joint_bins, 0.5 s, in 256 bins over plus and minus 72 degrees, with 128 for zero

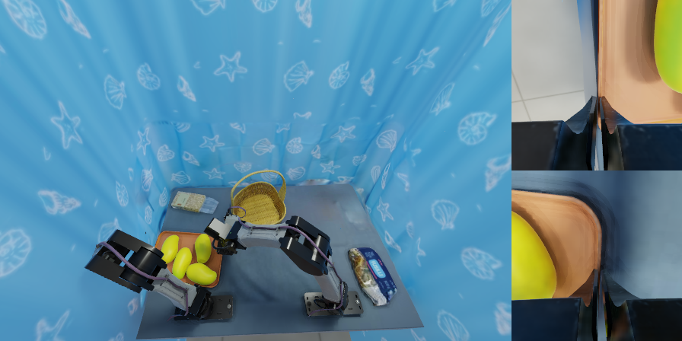R joints 63 118 79 -27 10 66, 199 179 19, 33 27 -91, -3 -96 -29, 4. L joints 69 107 64 -52 26 70, 144 481 22, 38 -22 -90, -5 -97 22, 4. Camera -122 57 893, 66 -2 -75, -3 -100 1

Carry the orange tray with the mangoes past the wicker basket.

129 128 128 128 129 129 0 128 127 128 129 128 128 0
